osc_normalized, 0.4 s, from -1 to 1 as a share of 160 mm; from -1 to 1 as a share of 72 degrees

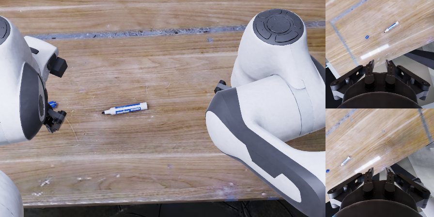R 399 -126 249, 1 -1 -100, -54 -84 0, 39. L 413 274 246, 1 -1 -100, -45 -90 0, 38. Camera 32 50 1134, 41 -2 -91, -5 -100 0

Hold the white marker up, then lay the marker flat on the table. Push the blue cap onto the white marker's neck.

[0.234, 0.419, -0.255, 0.003, 0.005, 0.547, 0.10, 0.262, 0.073, -0.270, -0.005, 0.003, 0.589, 0.11]
